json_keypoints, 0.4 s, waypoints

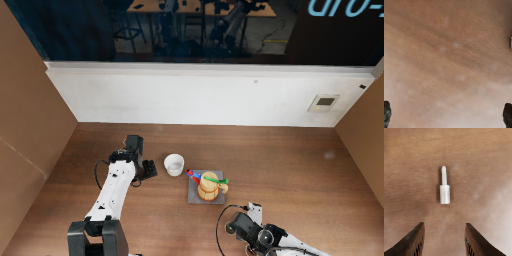R 175 -148 63, 48 -9 -87, -20 -98 -1, 33. L 325 290 158, 26 10 -96, 41 -91 2, 92. Camera -45 70 889, 66 1 -75, 3 -100 1
{"right": {"points": [117.6, -137.5, 168.1, 180.0, -122.4, 63.4, 169.6, -174.4, 63.1]}, "left": {"points": [293.8, 278.4, 273.8, 347.9, 239.2, 159.5, 301.6, 341.1, 157.4]}}

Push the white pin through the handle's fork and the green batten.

{"right": {"points": [118.1, -137.9, 169.1, 182.0, -124.1, 65.0, 171.1, -176.5, 65.1]}, "left": {"points": [282.5, 307.6, 264.5, 336.4, 264.8, 151.2, 302.5, 372.2, 150.5]}}
